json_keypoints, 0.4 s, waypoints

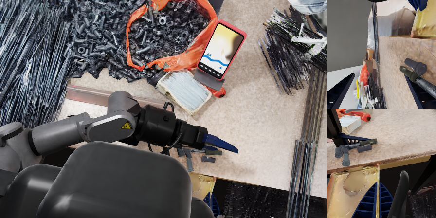R 74 -201 -16, 84 7 -54, -6 -97 -22, 4. L 205 -202 62, -8 -94 -34, 0 34 -94, 101. Camera 122 -65 1032, 15 3 -99, 20 -98 0
{"right": {"points": [-27.3, -209.2, 48.1, 74.3, -189.2, -13.7, 72.9, -212.8, -18.9]}, "left": {"points": [215.5, -89.2, 101.9, 205.6, -181.3, 4.4, 205.3, -222.3, 118.7]}}

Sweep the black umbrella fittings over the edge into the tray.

{"right": {"points": [-27.5, -209.2, 48.0, 74.1, -191.2, -14.1, 73.0, -210.7, -18.5]}, "left": {"points": [205.4, -88.4, 100.3, 192.7, -180.1, 2.5, 194.7, -221.6, 117.5]}}
